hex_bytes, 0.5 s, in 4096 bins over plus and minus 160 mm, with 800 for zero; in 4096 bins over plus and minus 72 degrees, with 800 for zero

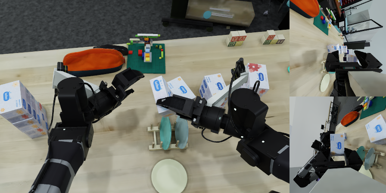R 54 544 284, -87 23 43, 35 91 23, 58. L -36 564 362, 66 28 70, 38 -93 2, 80. Camera 768, 0 87 49, 100 0 0

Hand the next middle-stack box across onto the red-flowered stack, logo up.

98BAE980056A7475EB8CA90131A6C6B0794293D227
